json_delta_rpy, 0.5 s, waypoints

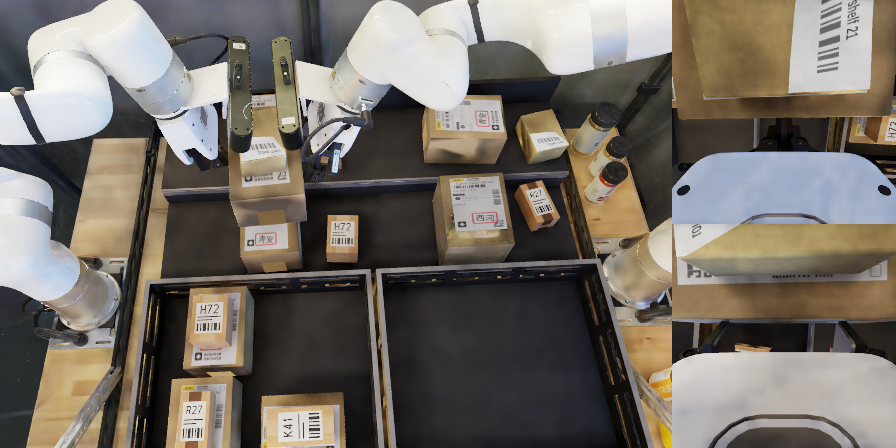R 154 88 268, -4 42 -91, 100 8 -1, 80. L 141 235 284, 1 -19 -98, -100 -7 0, 0. Camera -321 50 988, 43 0 -90, -4 -100 -2

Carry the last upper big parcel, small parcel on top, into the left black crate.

{"right": {"position": {"x": -98.2, "y": -16.2, "z": 5.6}, "rotation": {"roll": 0.1, "pitch": -0.7, "yaw": -1.0}}, "left": {"position": {"x": -92.2, "y": -20.7, "z": 2.5}, "rotation": {"roll": -0.4, "pitch": -0.4, "yaw": -1.9}}}
